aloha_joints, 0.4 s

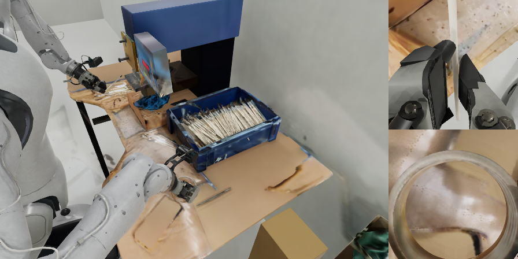R joints -74 -26 60 -119 -32 19 49, 414 -258 65, 54 21 -81, 36 -93 0, 98. L joints 103 30 -41 -116 15 -11 40, 294 383 129, 62 -50 -61, -58 -81 7, 2. Camera 212 -709 751, 35 67 -66, 88 -47 0
[1.791, 0.521, -0.720, -2.027, 0.257, -0.196, 0.703, 0.02, -1.287, -0.446, 1.040, -2.069, -0.563, 0.326, 0.864, 0.81]

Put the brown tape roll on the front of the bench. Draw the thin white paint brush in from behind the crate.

[1.800, 0.512, -0.763, -2.052, 0.278, -0.201, 0.671, 0.00, -1.276, -0.468, 1.005, -2.098, -0.598, 0.325, 0.885, 0.47]
